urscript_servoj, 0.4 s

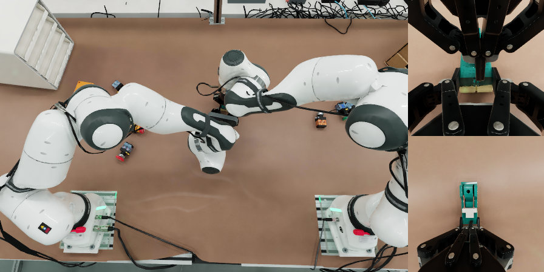R joints 33 38 14 -101 -14 137 66, 456 -51 44, 0 -1 -100, -20 -98 1, 0. L joints -33 56 -32 -106 132 109 -144, 461 -47 22, 91 -19 -36, -20 -98 -1, 46. Camera -28 34 1057, 32 2 -95, 1 -100 -2
servoj([0.5759, 0.6554, 0.2467, -1.7565, -0.2361, 2.3868, 1.1469]) # right
rq_move(255) # right
servoj([-0.5757, 0.9696, -0.5666, -1.8490, 2.3073, 1.8972, -2.5192]) # left
rq_move(124) # left

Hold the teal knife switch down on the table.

servoj([0.5700, 0.6811, 0.2440, -1.7254, -0.2338, 2.3863, 1.1282]) # right
rq_move(254) # right
servoj([-0.5588, 1.0007, -0.5732, -1.8369, 2.2930, 1.9483, -2.5127]) # left
rq_move(241) # left
